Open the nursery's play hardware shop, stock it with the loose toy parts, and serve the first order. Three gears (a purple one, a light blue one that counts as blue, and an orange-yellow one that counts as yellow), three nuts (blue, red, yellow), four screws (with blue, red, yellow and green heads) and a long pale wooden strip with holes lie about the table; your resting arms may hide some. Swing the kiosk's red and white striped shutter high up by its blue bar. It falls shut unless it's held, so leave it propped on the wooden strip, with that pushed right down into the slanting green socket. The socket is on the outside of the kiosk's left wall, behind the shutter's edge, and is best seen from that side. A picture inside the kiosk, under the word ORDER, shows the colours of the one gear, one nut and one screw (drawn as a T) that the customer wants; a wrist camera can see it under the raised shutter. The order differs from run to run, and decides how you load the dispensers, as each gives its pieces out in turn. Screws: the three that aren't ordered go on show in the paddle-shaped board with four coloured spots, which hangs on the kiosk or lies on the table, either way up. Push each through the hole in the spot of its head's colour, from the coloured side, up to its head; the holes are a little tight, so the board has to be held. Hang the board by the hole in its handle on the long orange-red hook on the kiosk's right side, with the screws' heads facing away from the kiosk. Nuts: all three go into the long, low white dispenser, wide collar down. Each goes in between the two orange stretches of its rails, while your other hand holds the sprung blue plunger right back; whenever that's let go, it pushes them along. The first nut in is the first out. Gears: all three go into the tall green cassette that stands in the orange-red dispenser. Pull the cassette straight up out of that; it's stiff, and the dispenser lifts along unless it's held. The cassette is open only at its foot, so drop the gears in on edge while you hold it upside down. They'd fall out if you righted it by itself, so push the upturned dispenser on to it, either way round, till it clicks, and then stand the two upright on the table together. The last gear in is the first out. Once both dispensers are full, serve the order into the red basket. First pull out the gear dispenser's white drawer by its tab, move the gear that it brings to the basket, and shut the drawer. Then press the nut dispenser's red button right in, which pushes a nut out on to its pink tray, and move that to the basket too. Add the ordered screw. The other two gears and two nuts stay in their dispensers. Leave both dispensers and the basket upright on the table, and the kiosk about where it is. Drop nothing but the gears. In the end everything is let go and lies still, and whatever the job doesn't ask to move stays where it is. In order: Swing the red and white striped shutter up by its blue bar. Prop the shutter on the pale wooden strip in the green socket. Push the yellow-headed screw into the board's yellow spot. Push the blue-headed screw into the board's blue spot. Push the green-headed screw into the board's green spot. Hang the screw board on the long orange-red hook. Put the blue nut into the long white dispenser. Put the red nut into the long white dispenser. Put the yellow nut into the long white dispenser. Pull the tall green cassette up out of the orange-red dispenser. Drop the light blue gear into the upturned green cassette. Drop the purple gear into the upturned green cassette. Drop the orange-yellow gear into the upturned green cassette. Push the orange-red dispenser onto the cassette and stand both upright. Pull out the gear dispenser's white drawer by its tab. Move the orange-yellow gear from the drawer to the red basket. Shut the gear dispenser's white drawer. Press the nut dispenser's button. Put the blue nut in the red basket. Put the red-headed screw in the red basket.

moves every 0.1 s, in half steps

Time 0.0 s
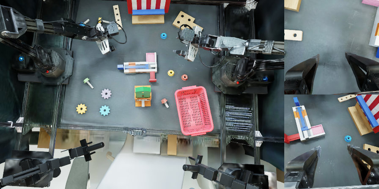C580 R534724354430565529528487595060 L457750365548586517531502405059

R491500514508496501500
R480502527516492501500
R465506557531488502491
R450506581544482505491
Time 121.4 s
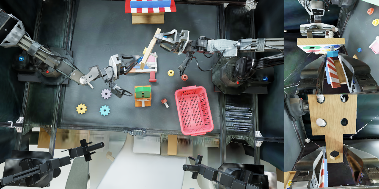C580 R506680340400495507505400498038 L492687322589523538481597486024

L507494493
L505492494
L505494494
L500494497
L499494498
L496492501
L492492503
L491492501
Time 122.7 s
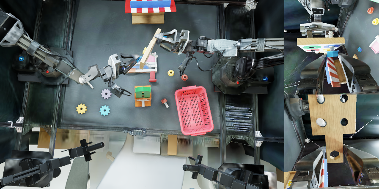C580 R507679340400494507505400498038 L491687322590523538481597486024

L494496505
L497496502
L498496501
L500496503
L498496501
L498496501
L500494500
L500494500
L498494501
L498494501
L500494503
L500494500
L498494501
L498494501
L500496500
L500494503
L498494501
L498494501
L498494501
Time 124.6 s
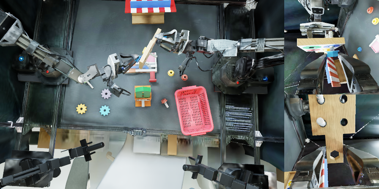C580 R506680340400495507505400498038 L490687323590523538481597486024

R500502503500500500514 L500496500
R500500500500500500509 L500496503
R500500500503500500506 L501494502
L502488499
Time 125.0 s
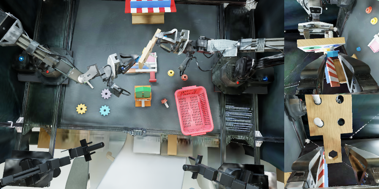C580 R506679340400494507506400499047 L490688323589524538480597486024

L502488499
L503490500
L502488499
R500504500 L502488499
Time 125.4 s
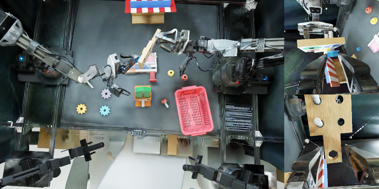C580 R506679340400494507506400498047 L490688323589524538480597486024

R498504501 L503488500
R498502501 L503488500
R494500499 L503488500
R492498499 L502488499
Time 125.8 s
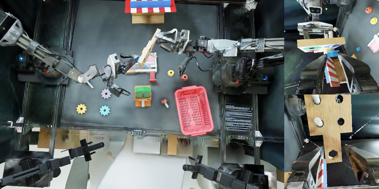C580 R506679340400493507506400497047 L490688323589524538480597486024

R489496495503498498500 L502488499
R490496493 L503488498
R495494489503492498500 L504486499502504496490
R498496487503486498500 L506484498502506496490
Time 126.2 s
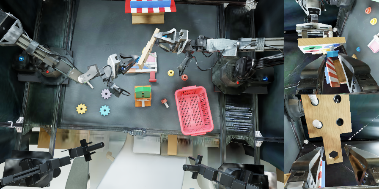C580 R505678338400494504506400497047 L490688322590524537479597486024

R505494489505482496500 L507482500502508496490
R509492496505482496500 L508476504501508494490
R511492495506480498500 L508476504501510494490
R511492492506480498500 L507478503502510496490
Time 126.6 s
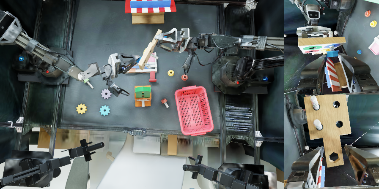C580 R506677336400496492504400496047 L491688322592524531479597488024

R510494490506480498500 L506478501504510495490
R507496490506480498500 L506480501504510495490
R507496490506478498500 L506482501504510495490
R509498491505478496500 L505480504502510496490
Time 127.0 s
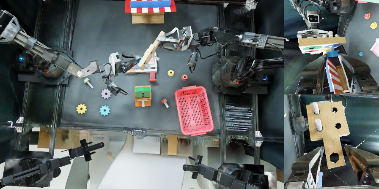C580 R508675334402497480504400494047 L492687321594523527479597491024

R506502491504480495500 L504482502502510496490
R506504491505480496500 L502480503502510496490
R503504490503480498500 L503482500502508496490
R504504492502480496500 L503482500502508496490
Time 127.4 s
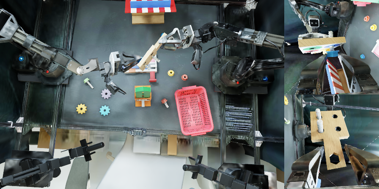C580 R509675331406499465504400491047 L493687321595523520478597493024

R504504492502480496500 L501484502502508496490
R503504493502480496500 L502484503502510496490
R501504494502480496500 L501484502503510498490
R501504494503480498500 L501484502503510498490
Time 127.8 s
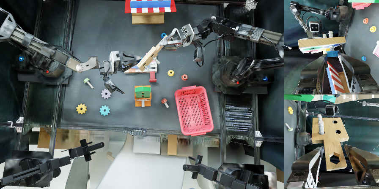C580 R510675329412502453503401490047 L493687320596523514477597495024

R500506493503480498500 L498486501503508498490
R501504492503480498500 L500486503503508498490
R500506493500480497500 L498488501503508498490
R500506493502480496500 L500488503503508498490
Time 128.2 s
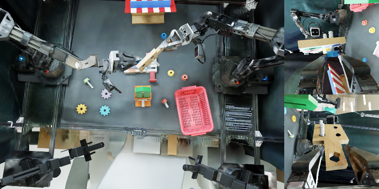C580 R510676326419504441504401488047 L492687320597524509476597499024

R498506494502482496500 L500488503503508498490
R499504496502484499500 L497488502503508498490
R499504498502488499500 L498488504
R498504501500492497500 L500490503500504497490
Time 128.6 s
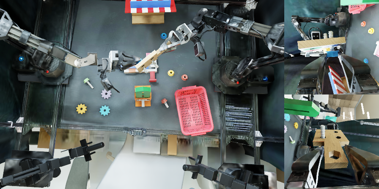C580 R510677325426506433504401486047 L492687319597524505476597501024

R498502504 L501488502
R496502505 L501486504
R497502507 L501484504
R497500507 L501486504
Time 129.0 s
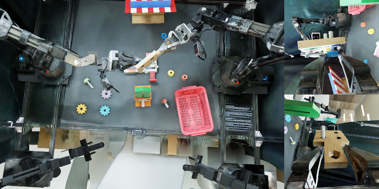C580 R510677324427507432504401486047 L492687319597524504476597502024

R497500507 L501486504
R497500507 L502486503
R497500507 L502488503
R499500506 L502486503
R497500507 L501486504
R499500506 L502486503
R497500507 L502486503
R499500506 L502486503
R499500506 L502484503
R497500507 L502486503
R498500504499504498500 L502486503
R497500500502504496500 L501486504
R496500495504506492500 L502486503
